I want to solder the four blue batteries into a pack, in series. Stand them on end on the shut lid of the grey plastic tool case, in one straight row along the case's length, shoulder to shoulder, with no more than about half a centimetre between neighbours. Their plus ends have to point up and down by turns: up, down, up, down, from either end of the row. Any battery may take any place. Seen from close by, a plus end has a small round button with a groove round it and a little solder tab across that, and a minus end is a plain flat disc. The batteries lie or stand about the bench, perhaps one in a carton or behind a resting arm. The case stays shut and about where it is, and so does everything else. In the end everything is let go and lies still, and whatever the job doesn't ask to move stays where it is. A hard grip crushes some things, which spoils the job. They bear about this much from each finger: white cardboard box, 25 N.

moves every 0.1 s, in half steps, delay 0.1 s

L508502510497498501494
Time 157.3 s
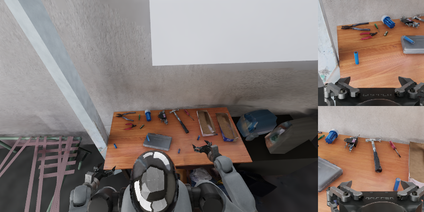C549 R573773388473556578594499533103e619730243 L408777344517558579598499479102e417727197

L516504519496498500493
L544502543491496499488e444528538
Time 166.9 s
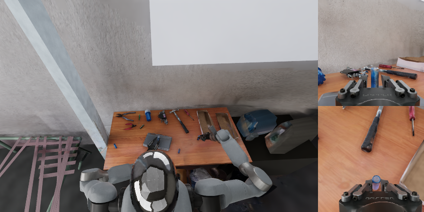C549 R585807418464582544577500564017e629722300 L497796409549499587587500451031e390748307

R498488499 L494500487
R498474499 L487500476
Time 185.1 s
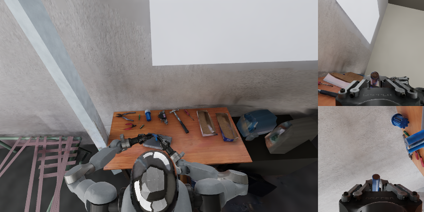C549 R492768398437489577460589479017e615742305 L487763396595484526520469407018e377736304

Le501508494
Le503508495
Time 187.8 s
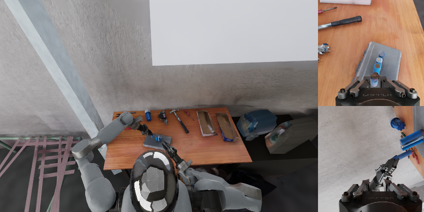C549 R505767383437489577460589479029e623737285 L484788410560580505509500400018e388714334

Re494510482 L517538499
L513522498
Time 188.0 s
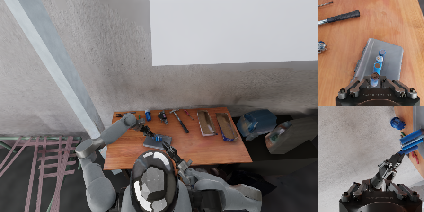C549 R505767383437489577460589479029e623738284 L486793410558581505508500400018e390716335

L504508500
L501504498
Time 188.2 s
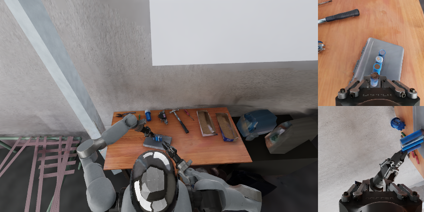C549 R505767383437489577460589479029e622738283 L487794410558581505508500400018e391717336

hold
hold
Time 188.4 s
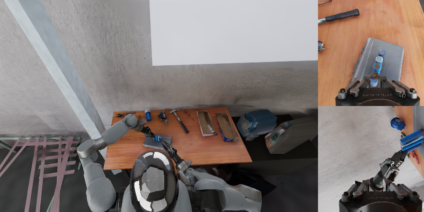C549 R505767383437489577460589479029e622738283 L487794410558581505508500400018e391717336

hold
hold
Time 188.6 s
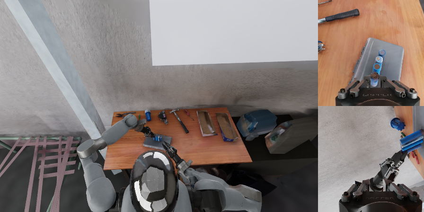C549 R505767383437489577460589479029e622738283 L487794410558581505508500400018e391717336

hold
L501506498
L504510498501500503490
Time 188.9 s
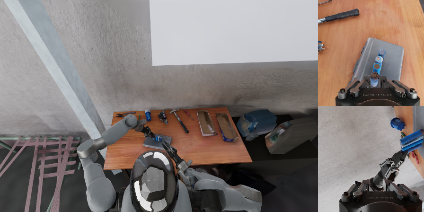C549 R505767383437489577460589479029e622738283 L487795410558581505508501400018e391717336

L504510498
L505504499
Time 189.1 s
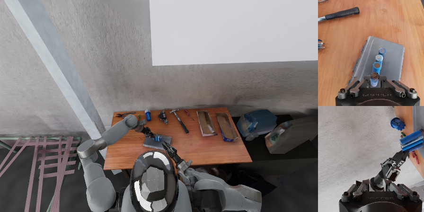C549 R505767383437489577460589479029e622738283 L487796410557582506509501400018e391717336

L500500500
hold
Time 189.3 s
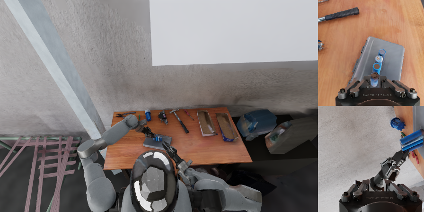C549 R505767383437489577460589479029e622738283 L488796410557582506509501400018e392717336

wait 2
L501502498
L504502498
L503504499
L500500500
L500500500
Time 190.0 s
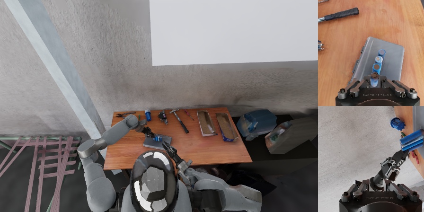C549 R505767383437489577460589479029e622738283 L488796410557582506508501400018e392717336

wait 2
L500500500500500500514
L500500500500500500514
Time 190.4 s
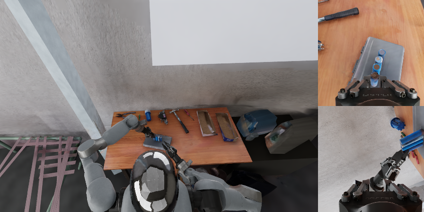C549 R505767383437489577460589479029e622738283 L488796410557582506508501400018e392717336

L500500500500500500513
L500498500500500500505
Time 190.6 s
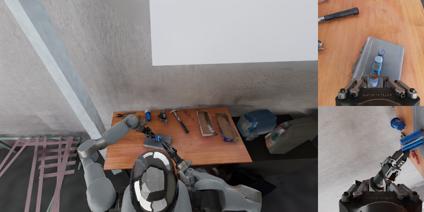C549 R505767383437489577460589479029e622738283 L488796410557582506508501400028e392717336

L494490499
L488482500
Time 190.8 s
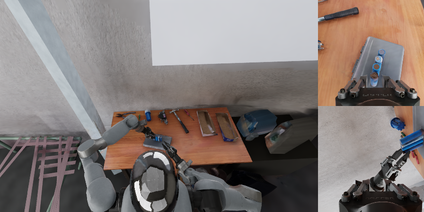C549 R505767383437489577460589479029e622738283 L488796410557582505508501400031e392717336

L474460500
L464440497
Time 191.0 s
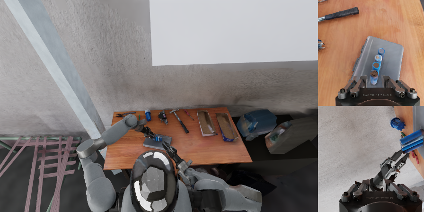C549 R505767383437489577460589479029e622738283 L486794409557582505508501400031e390716335

L463428499
L472426497
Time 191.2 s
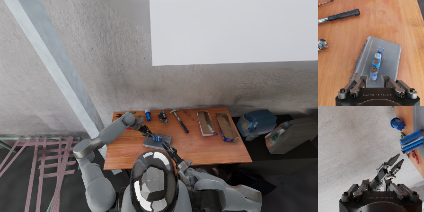C549 R505767383437489577460589479029e622738283 L481787409557582505509501400031e387713334

L483444497e480464495
L491464499e488472497
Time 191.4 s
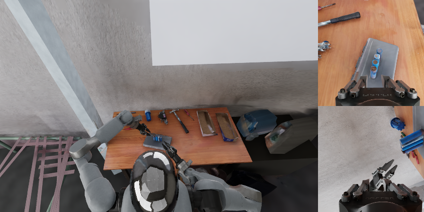C549 R505767383437489577460589479029e622738283 L479781409557582505509501400031e385709333

L497488498
L501496498
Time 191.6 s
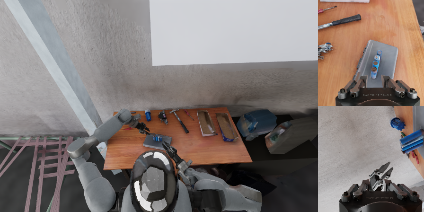C549 R505767383437489577460589479029e622738283 L478778409557582506509501400031e384707333

hold
hold
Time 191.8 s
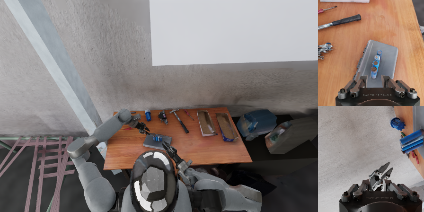C549 R505767383437489577460589479029e622738283 L478778409557582506508501400031e384707333

hold
hold
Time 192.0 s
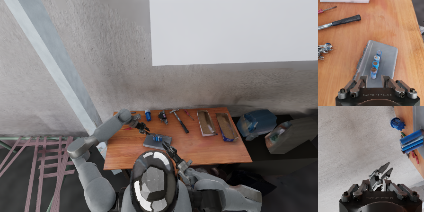C549 R505767383437489577460589479029e622738283 L478778409557582506508501400031e384707333

hold
hold
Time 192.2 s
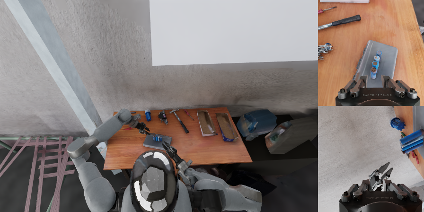C549 R505767383437489577460589479029e622738283 L478778409557582506508501400031e384707333

hold
hold
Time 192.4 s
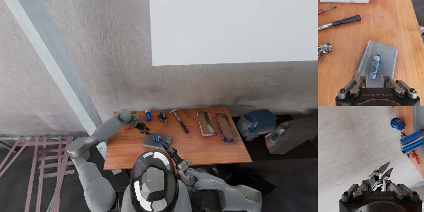C549 R505767383437489577460589479029e622738283 L478778409557582506508501400031e384707333

hold
hold
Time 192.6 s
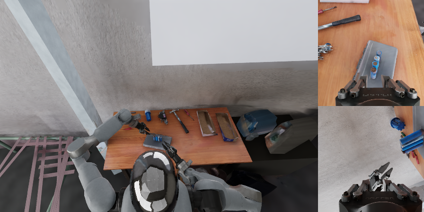C549 R505767383437489577460589479029e622738283 L478778409557582506508501400031e384707333

hold
hold
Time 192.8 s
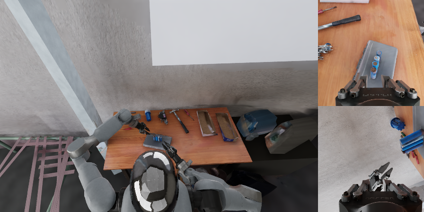C549 R505767383437489577460589479029e622738283 L478778409557582506508501400031e384707333

done
